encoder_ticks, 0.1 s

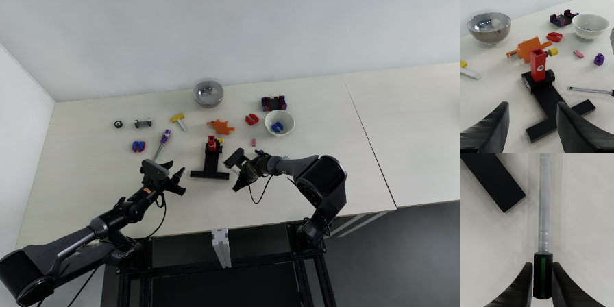R joints 40 97 -39 5 20 -10, 242 -112 39, 21 17 -96, 67 -75 1, 15. L joints -44 57 -14 -37 -15 35, 238 129 191, 74 -49 -45, -58 -82 -6, 41. Camera -156 -33 998, 47 -3 -88, -9 -100 -1
2504,3155,1605,2107,2273,1938,15,1544,2692,1887,1628,1883,2448,41

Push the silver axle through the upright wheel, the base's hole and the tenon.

2596,3171,1575,2071,2295,1992,0,1552,2689,1884,1645,1891,2435,41
